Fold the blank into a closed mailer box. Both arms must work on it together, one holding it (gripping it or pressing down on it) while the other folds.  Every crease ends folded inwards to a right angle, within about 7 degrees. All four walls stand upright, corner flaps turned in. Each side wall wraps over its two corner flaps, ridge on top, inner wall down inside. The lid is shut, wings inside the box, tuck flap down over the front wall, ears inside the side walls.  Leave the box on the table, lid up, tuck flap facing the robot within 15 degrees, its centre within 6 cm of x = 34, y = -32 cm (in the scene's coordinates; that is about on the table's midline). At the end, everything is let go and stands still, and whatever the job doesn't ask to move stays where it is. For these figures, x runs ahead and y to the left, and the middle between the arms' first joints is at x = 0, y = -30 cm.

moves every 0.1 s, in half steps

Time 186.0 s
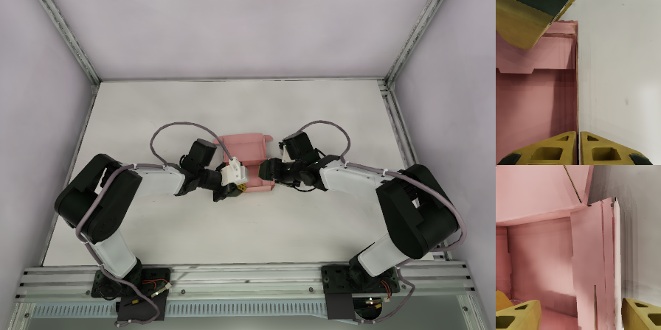C561 R514702355448579533584554503047 L498704345580560505508499400001

R486504514501500496500
R488506516
R489506514503500494500
R492508514501500493500
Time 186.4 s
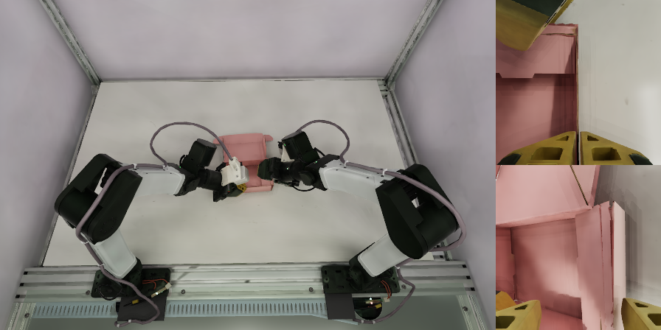C561 R514701355448578533584554504047 L498704345580560505508499400001

R492510512501500493500
R493508510501500493500
R499506504
hold
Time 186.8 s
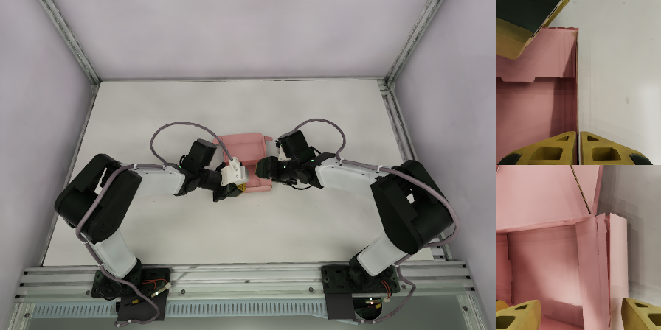C561 R513702357450579534585553504047 L498704345580560506508499400001

hold
R501504499
R501504496
R501504496
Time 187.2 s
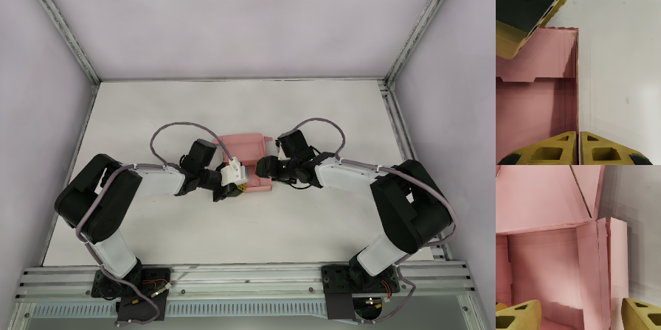C561 R513702357450579535585552504047 L498704345580560506508499400001

R501504496
R501504496
R501504496
R501504496
R501502496
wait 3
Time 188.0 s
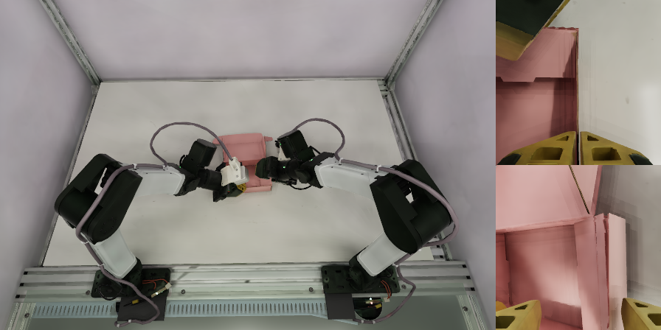C561 R513702357450580534586552504047 L498704345580560506508499400001

hold
R511510500500502486490
R521518498501504470490
R521518498501504470495
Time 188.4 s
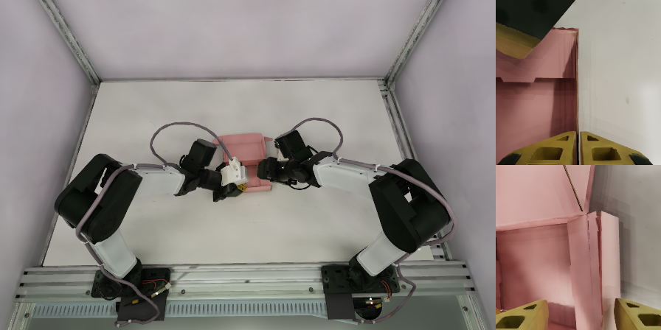C561 R513703357456583534589546504038 L498704345580560506508499400001

R520516500501504467494
R523516499501504465494
R521514501501504462494
R520514500500504459500
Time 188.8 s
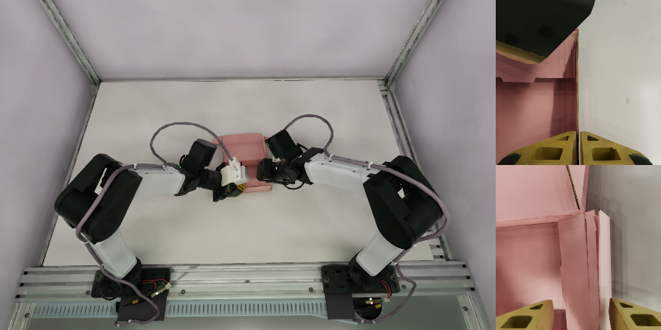C561 R514705357469588534595532504031 L498704345580560506508499400001

R523516499502504458500
R523516499502504458500
R523516499503502459495
R524516501503502459495
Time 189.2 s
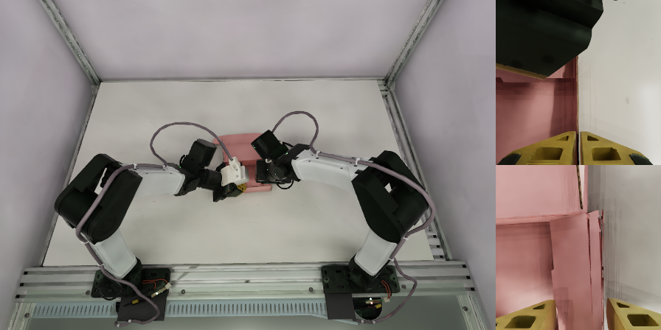C561 R514706357485592536599514506028 L498704345580560506508499400001

R523518502502502463494
R521520501502502469500
R523514499501502479491
R523506499501502487493
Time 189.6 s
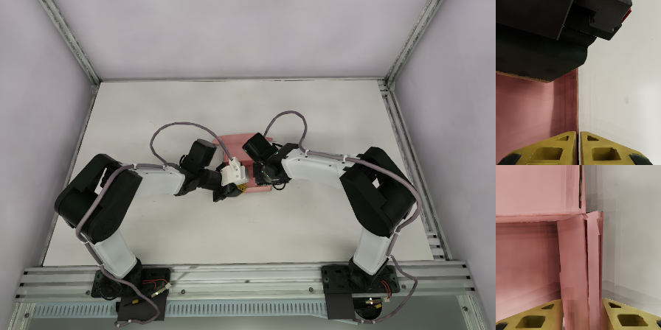C561 R515708357496593536600502506019 L498704345580560505508498400001

R520500500500502492493
R517496500500502494500
R516494501500504494494
R513492501
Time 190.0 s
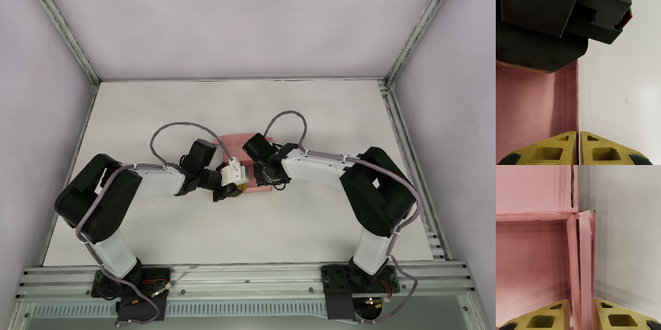C561 R516708357498593536600500507010 L498704345580560505508498400001

R511492503
R509494503
R509494503
R509494503
R509494503
R507494504
R504494504
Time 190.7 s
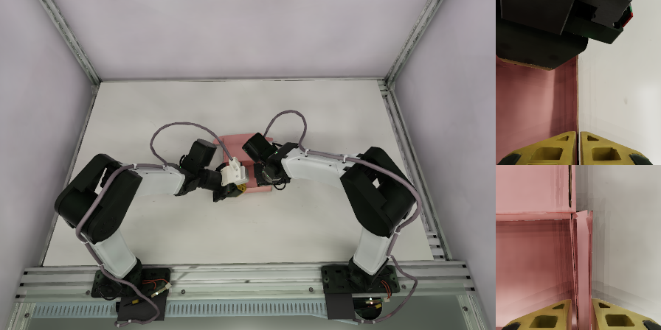C561 R516708357499593536600499507009 L498704345580560505508498400001

R504494501
R504494501
R501496501
R501496501
R501496501
R501496501
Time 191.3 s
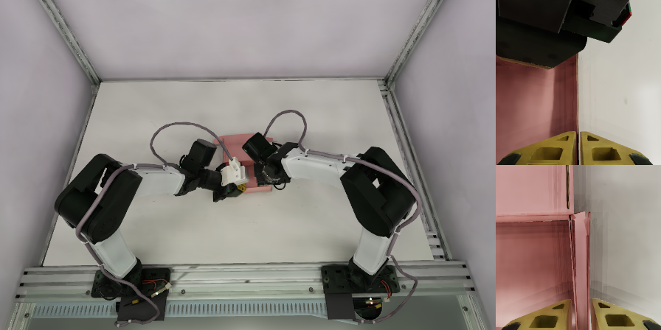C561 R516708357499593536600499506009 L498704345580560505508498400001

R501496501
R500496500
hold
hold
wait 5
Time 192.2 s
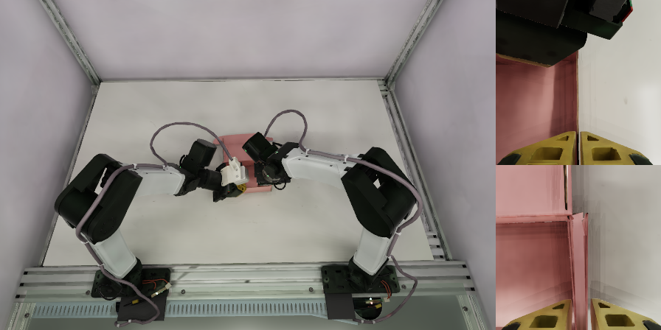C561 R517707357499593537600499506009 L498704345580560505508498400001

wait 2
R500500500500500500508
R500500500500500500508
R503502497500500500512
R503502494499500499508
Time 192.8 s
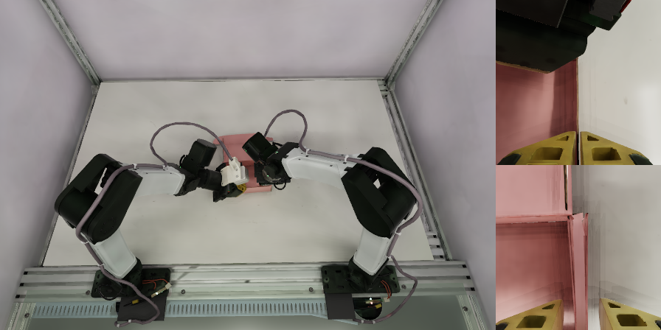C561 R516707357499593537600499506021 L498704345580560505508498400001

R505486491497500497505
R508470488496500496500
R501454499499500499500
R493444507503500503500
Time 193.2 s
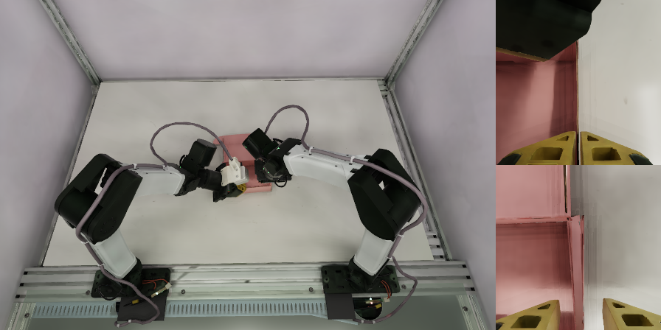C561 R517703357499593536600498506024 L498704345580560505508498400001

R496466504
R503488497
R507506493
R506508494
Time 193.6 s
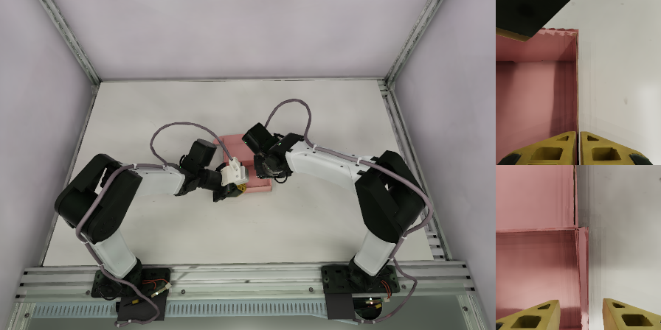C561 R516698358498593538600500506024 L498704345580560505508498400001

R504508496
R503506497
R503506497
R501506499
R501506499
R501506499
R501506499
R501506499
R500506497
R501506499
R501506499
R501506499
R501506499
R501506499
R501506499
R501506499
R501506499
R503506497
R503506497
R503506497
R503504497
R505510486483498498500
R509514476466496495500
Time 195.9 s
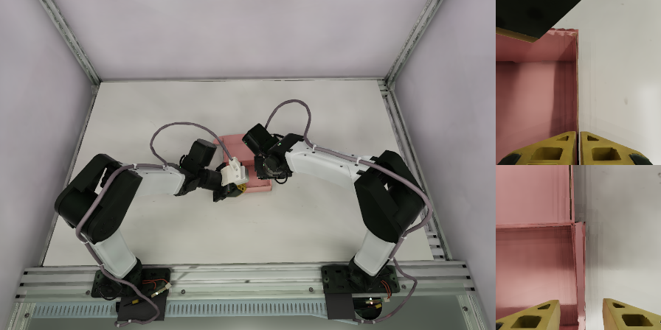C561 R517699357500594535600498506024 L498704345580560505508498400001

R504510479459496497500
R497496492460498501500
R489490500469498506500
R485494505473496508500
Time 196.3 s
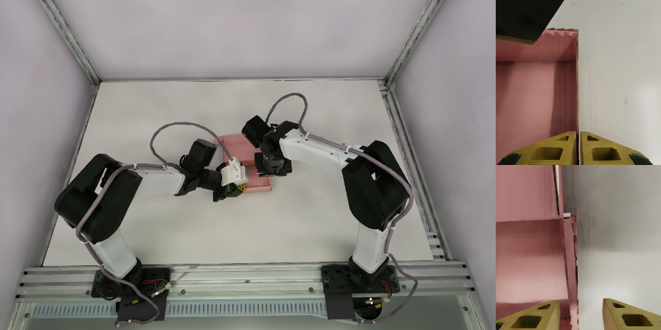C561 R518701357503598520600496504024 L498704345580560505508498400001

R486512503482496507500
R487522505490496507500
R496518499493496507500
R503512497496496507500
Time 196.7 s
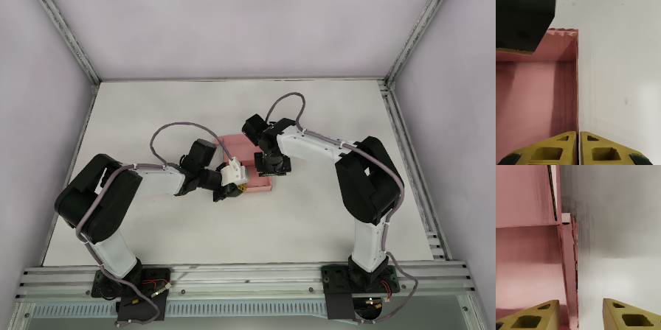C561 R518704357504599515600495505024 L498704345580560505508498400001

R506506497496496507500
R503498500496496507500
R500490503497496509500
R504486504499498507500
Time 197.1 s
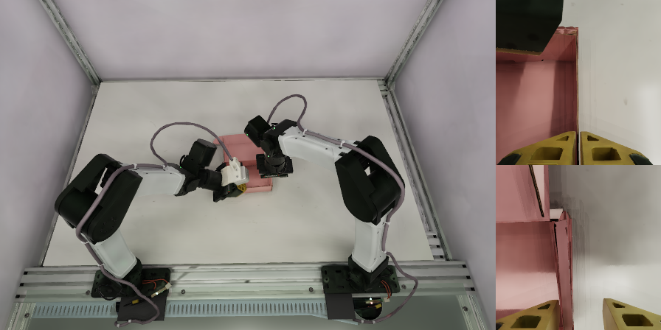C561 R519705357503599513600496505024 L498704345580560505508498400001

R503482503499498507500
R504480501500498506500
R504476501500498506500
R504472501
R504468501
R506466500
R503456503
R499444504502500507500
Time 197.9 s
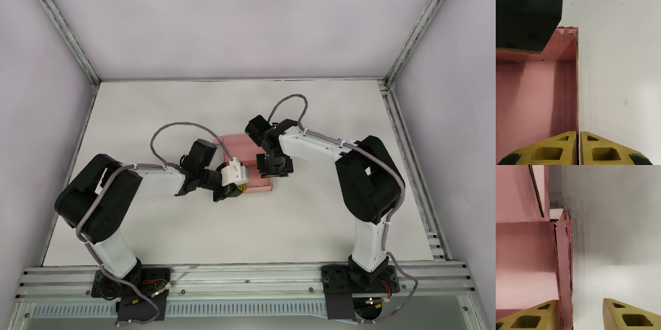C561 R519705357503599513600496506024 L498704345580560505508499400001

R499446504502500507500
R499450504502500507500
R499456504502498507500
R497456503503498508500
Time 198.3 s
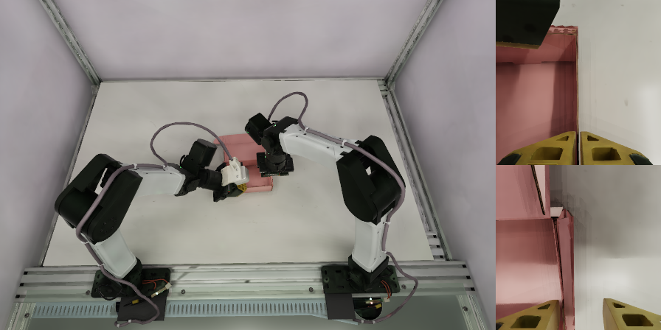C561 R519704357503599512600496506024 L498704345580559505508499400001

R497458503503498508500
R496458504503498508500
R496462504504498507500
R493474504503498506500
